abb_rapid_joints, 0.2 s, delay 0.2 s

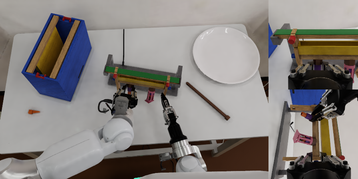R joints -67 62 -10 87 -62 -20 33, 495 -95 134, 96 27 7, -8 2 100, 23. L joints 28 -58 42 -104 -68 17 -55, 545 34 128, 81 -17 -57, -20 -98 0, 26. Camera 108 26 1081, 40 -1 -91, -2 -100 0
T_ROB_R: MoveAbsJ [-67.3,61.8,-10.4,86.8,-61.7,-20.0,33.2], vmax, fine, tool0;
T_ROB_R: g_MoveTo 22.5;
T_ROB_L: MoveAbsJ [28.0,-57.9,41.5,-103.9,-67.6,16.5,-54.9], vmax, fine, tool0;
T_ROB_L: g_MoveTo 25.8;

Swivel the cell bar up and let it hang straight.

T_ROB_R: g_MoveTo 21.8;
T_ROB_L: MoveAbsJ [22.5,-61.6,34.8,-103.2,-89.1,34.1,-64.1], vmax, fine, tool0;
T_ROB_L: g_MoveTo 0.0;
